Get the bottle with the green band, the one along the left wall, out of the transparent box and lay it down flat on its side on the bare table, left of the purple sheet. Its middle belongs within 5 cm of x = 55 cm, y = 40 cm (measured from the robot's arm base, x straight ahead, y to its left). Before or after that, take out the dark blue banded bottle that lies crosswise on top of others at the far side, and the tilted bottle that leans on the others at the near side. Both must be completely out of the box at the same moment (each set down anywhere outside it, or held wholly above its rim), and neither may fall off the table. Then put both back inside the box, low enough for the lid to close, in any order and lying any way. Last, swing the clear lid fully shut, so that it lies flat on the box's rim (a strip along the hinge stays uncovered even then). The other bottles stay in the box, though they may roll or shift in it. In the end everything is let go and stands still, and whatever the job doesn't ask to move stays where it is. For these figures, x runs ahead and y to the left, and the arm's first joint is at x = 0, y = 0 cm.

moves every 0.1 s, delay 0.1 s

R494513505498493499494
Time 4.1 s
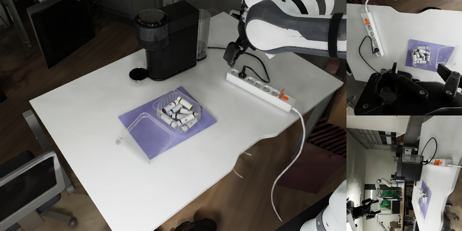C550 R549640419498596527424516437088e616563301

R487525511496486498494
R486527512495485499500
R481533516494483499494
R478536519493480499494
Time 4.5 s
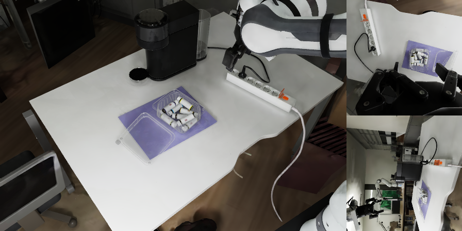C550 R548646420498597524431516429081e615562305

R479528517494483500500
R477529520494481500494
R476530522493480500494
R478525519494482500500
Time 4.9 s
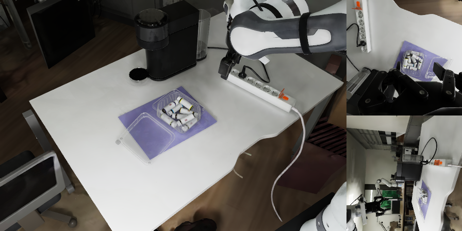C550 R543657424497598517445513417072e610561315

R477528521494481499494
R475531522494480499494
R477526520495483500500
R476529522494482500495
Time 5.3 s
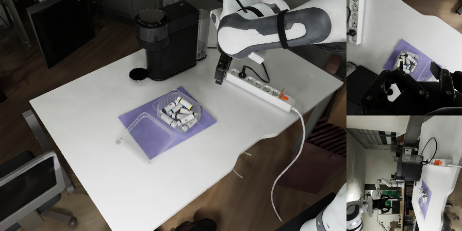C550 R539666427497599510462508408063e604562325

R476531523494480500495
R478526521495483500500
R477529523494482500494
R475532523494480499494
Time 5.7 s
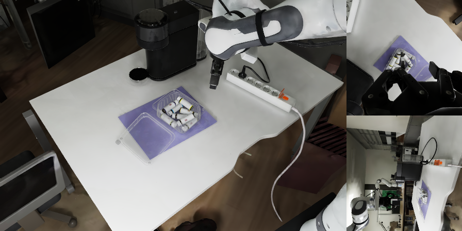C550 R534675431498600504479503402057e596564335

R478526521495482500500
R477530521494481499494
R476532521493480499494
R478526518493483499500
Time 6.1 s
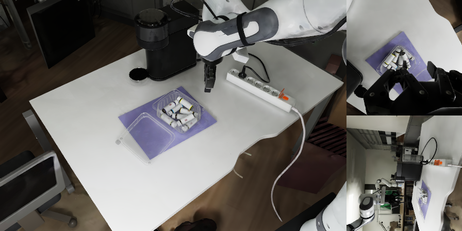C550 R530685436499600499497499400048e589569345

R476529518492482499494
R475531520492480499494
R478525518493483500500
R479530518492482499494
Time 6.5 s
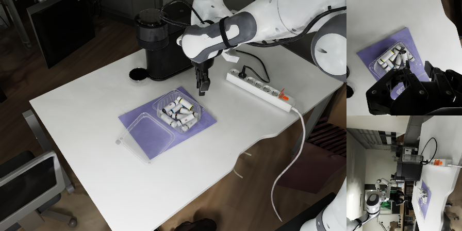C550 R525695440503600494516493401039e582575354

R480534518492480499494
R483527516493483500500
R486530515494487500500
R489530513495490500500
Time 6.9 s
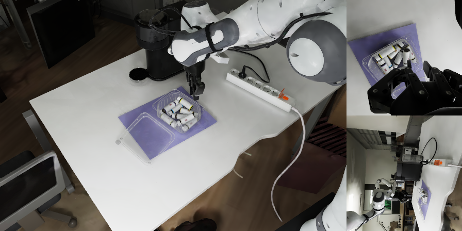C550 R520705443506599488532487406033e577583362

R491529511496491500500
R493519509497494500500
R495516507498496500500
R497513506
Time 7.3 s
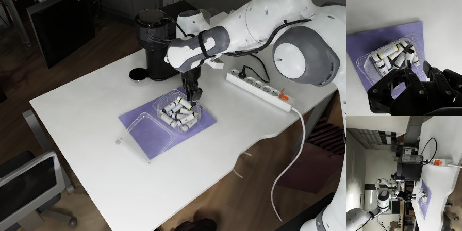C550 R518714444507599485538483409033e573589368

R498512505
R498511505
R498510506
R497509507
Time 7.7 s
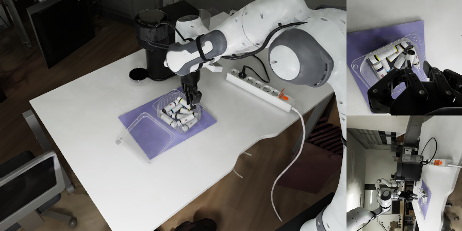C550 R518718444508598484538482410033e572591369

R497508507
R497508507
R497508507
R498505508
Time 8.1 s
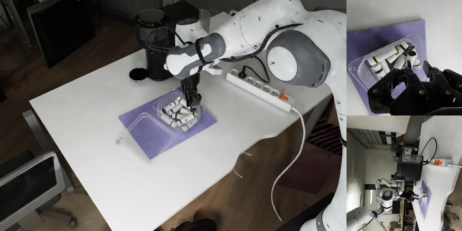C550 R518721443508598484538482410033e572592370

R498502508
R498500508
R497499508
R497498508
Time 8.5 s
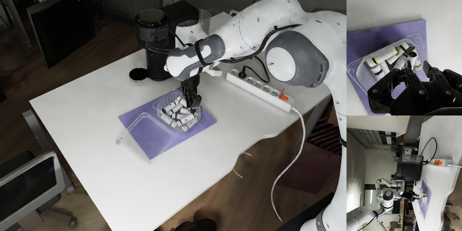C550 R518722443508598484539482410033e571593371

R498499507
R498500506
R499500505
R498500504
R499500505
R499500505
R499500505
R499500505
R499500505
R499500504
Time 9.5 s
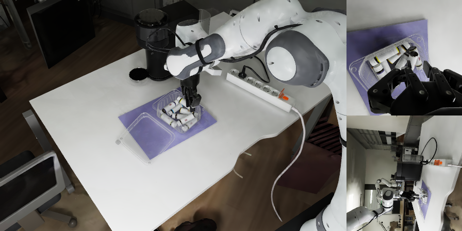C550 R518722444507598484539482410033e572593371

R499500503
hold
hold
hold
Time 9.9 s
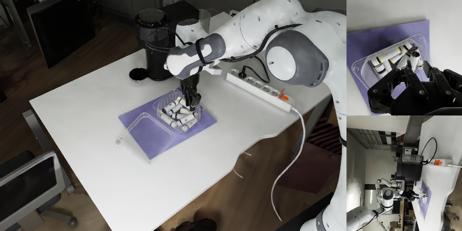C550 R518722445507599485540483410033e572594371

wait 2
R500509498
R501518496500499500500
R501518495
R501521494
R502519494
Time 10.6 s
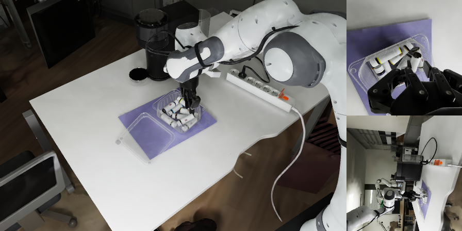C550 R517726445507599485541483410033e571595372

R502514495
R503512495
R503510495
R503509495
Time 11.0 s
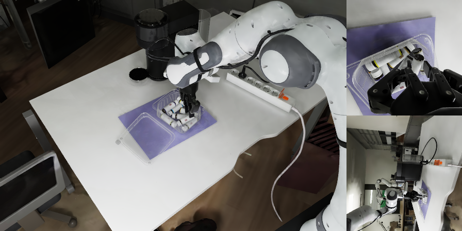C550 R517731444507599485541483410033e570598374

R504509494
R504509494
R504510494
R504507494
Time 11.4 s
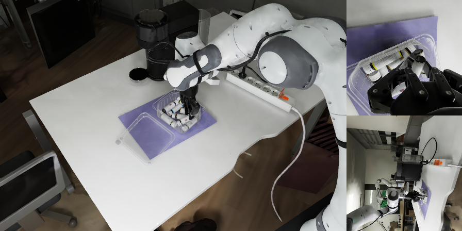C550 R517733444507599485541483410033e570599374

R504505495
R504504495
R504504495
R504504495
R504504495
R504504495
R504503495
R504503495
R504503495500500500466
R504503495500500500466
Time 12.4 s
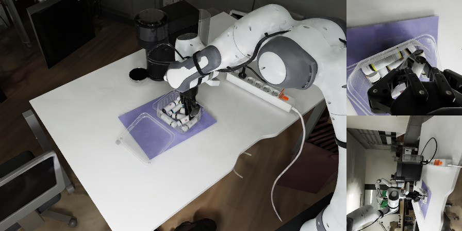C550 R517734444507599485541483410032e570599374

R504504494500500499470
R505504493499500499477
R505504493499500499477
R505504493499500499477
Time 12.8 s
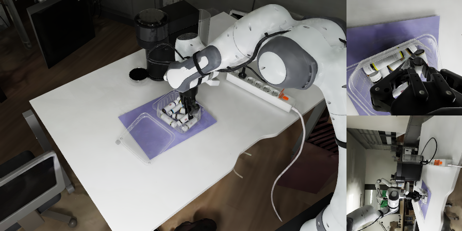C550 R517734444507599485541484410023e570599374

R505504493
R505504493
R505504493
R505504493
R505499493
R504495494
R503478496
R502461498
R505446497
R508434495499500500490
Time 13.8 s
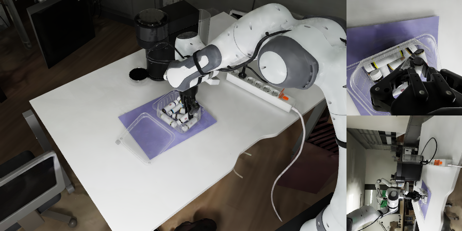C550 R517732445507599486541484410023e570598374

R518442483498497507490
R529456471497494513490
R530472467496495513490
R534484463497495515490
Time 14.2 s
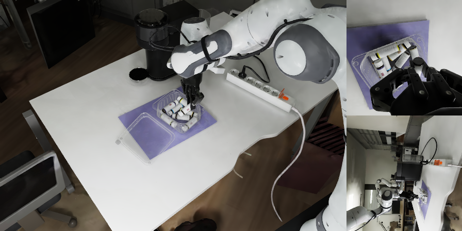C550 R520719443501599485546486412023e576589370

R533490459498495517490
R530492458498495517490
R532496457498494518490
R533500459498493520490
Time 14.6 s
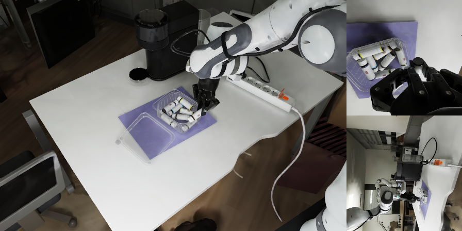C550 R528719435487597481554491416023e585582367

R525499468499495516490
R520510476500498510490
R513518482501500505490
R505518485
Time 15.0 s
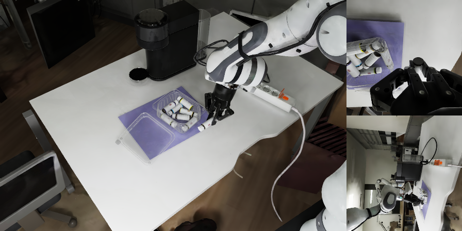C550 R537723427475594478559497419023e592579366

R500521490
R497522495
R497522499
R497520501
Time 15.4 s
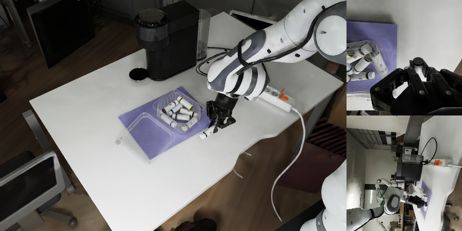C550 R538730423475594479560498420023e592581368

R497515502
R496511503
R495508505500502502490
R494505505500502502490
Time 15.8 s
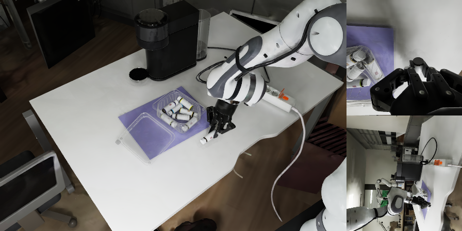C550 R539736422475595479560498420023e591584371

R494505506500502502490
R494506505500502502490
R495507505
R495505505
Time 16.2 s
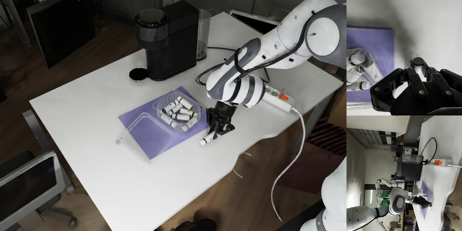C550 R539739422475595479560498420023e591585373

R495502505
R495500505
R495499504
R496499504
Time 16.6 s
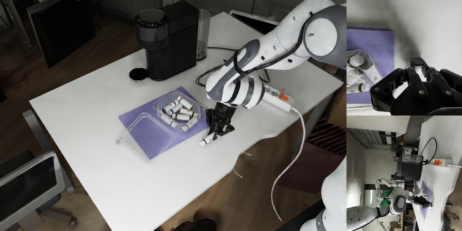C550 R538740423475595479560498420022e590586374

R496499504
R496499504
R496499504
R496499504
R496499503
R497499503
R498499501
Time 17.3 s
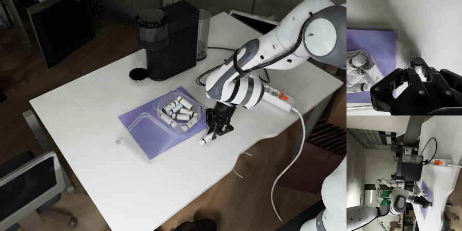C550 R538740423474594479559499419022e590587374

hold
hold
R500499499500500500515
R500499499500500500515
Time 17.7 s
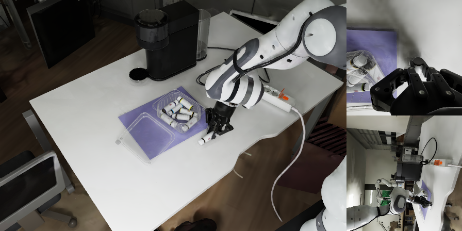C550 R537740424473594479559499419022e590587374

R500499499500500500515
R500499499500500500508
hold
hold
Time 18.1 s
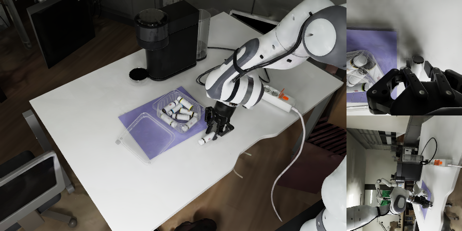C550 R537740424473594479559499419037e590586373

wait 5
R500480500
R500462500
R499444500
R499432498
R492438504501499497500
R485451509503499495500
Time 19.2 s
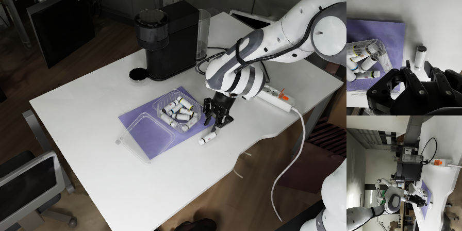C550 R535727427471594481560502420037e591581368

R482467511504498493500
R475483516505498492500
R472494521506498491500
R470501527507498491500
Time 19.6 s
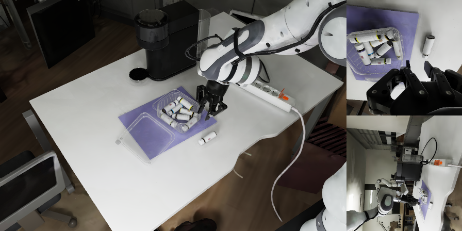C550 R527716431474596486562505422037e590577363

R468506533508498491495
R466510537508499491495
R465512540509499492500
R464512541509499492500
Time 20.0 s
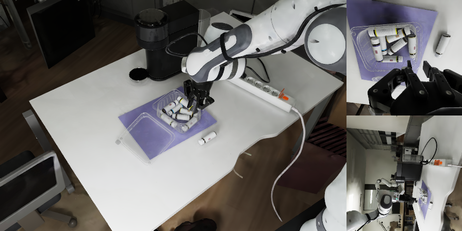C550 R517715437481598493566507425032e584581364

R466512540509499492500
R470511537509499492500
R475510533507500493500
R481512528506501494500
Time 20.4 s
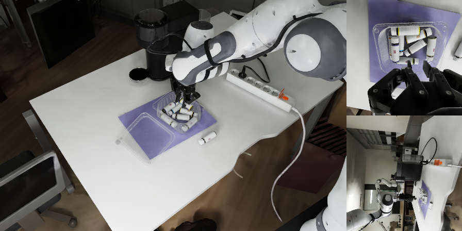C550 R506716446485599500569511428032e577587368

R487513524505501494500
R492513521504501494500
R494513518503502494500
R495511516503502495500
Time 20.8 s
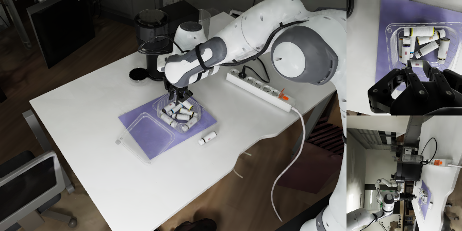C550 R501719451487599504570512430032e573591370

R496510514503502495500
R497509513503502495500
R497509513503502495500
R498508512502502495500
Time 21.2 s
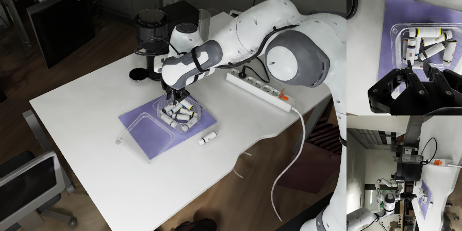C550 R499720453488599506571513431032e571594371

R500507510502502495500
R502506509501502495500
R504505507501502495500
R505504506501502496500
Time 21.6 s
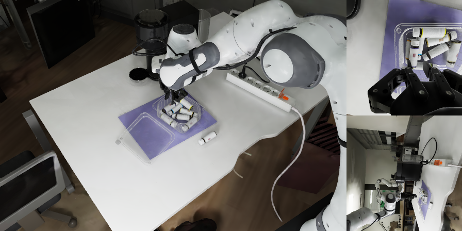C550 R497721455489599507571513431032e570596372

R506504506501502496500
R506503505501503496500
R506503505501503496500
R506503505501502496500
R506503505501502496500
R505503505501502496500
R505503505501502496500
R506503505501502496500
R506503505501502496500
R505503505501502496500
R505503505501502496500
R506503505501502496500
R506503505501502496500
R505503505501502496500
R505503505501502496500
R506503505501502496500
R506503505501502496500
R506503505501502496500
R505503505501502496500
R505503505501502496500
R504503504501502496500
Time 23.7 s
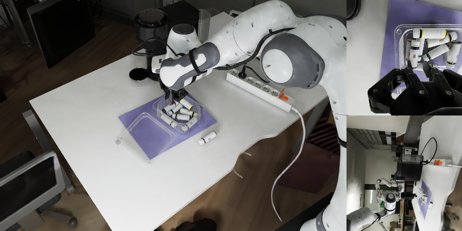C550 R497722455489599508571513431032e570596372

R504503504500502496500
R503503503500502497500
R503503503500502497500
R503503503500502497500
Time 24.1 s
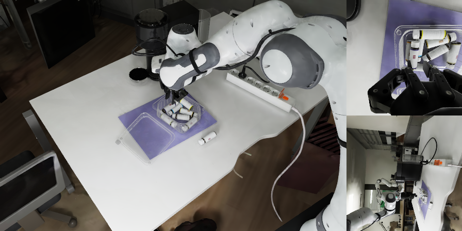C550 R498722455490599508571513431032e569597372

R503503503500502497500
R501512504500503496500
R500520506500504496500
R500520506501504496500
R499522506501504496500
R498521507501503496500
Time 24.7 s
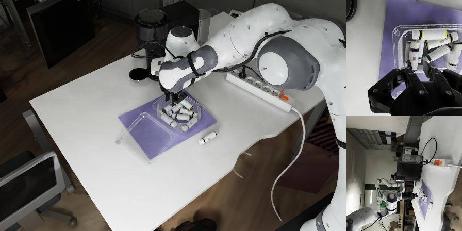C550 R497725455491599507570511429032e568599373

R498517507502503497500
R499515508502503497500
R500514507502502498500
R500512508502502498500
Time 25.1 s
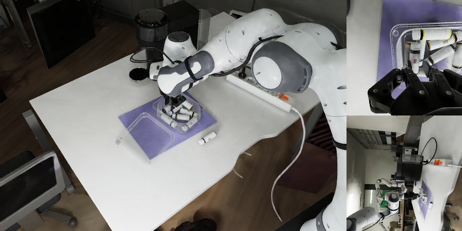C550 R497730455493600507569510428032e566602374

R500512507502502498500
R500512508502502498500
R499513507502502499500
R499511507502502499500
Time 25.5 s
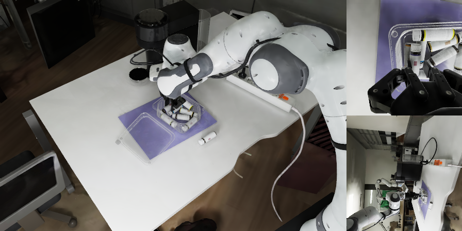C550 R497733455493600506569509428032e566604375

R499508507503501499500
R500505507503501499500
R500503506502501499500
R500502506502502499500
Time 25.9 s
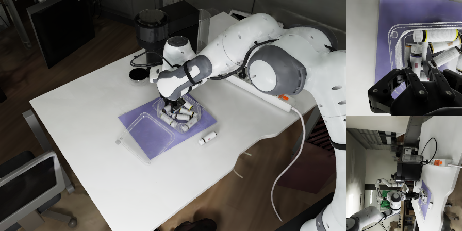C550 R497734456493600506569509428032e565605376

R500503506502502498500
R500503505502502498500
R501503505
R501503505
R502503505
R502503505
R502503505
R502503505
R501503505
R501503504
R500503502
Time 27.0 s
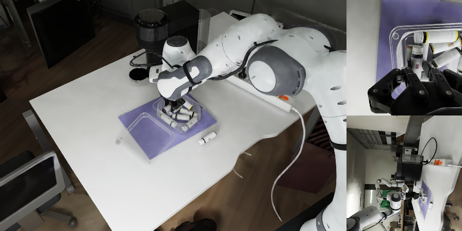C550 R497734457494600508568510428032e565605376

R500503502
R500503502
R500503502
R500503502
R500503502
R501503501
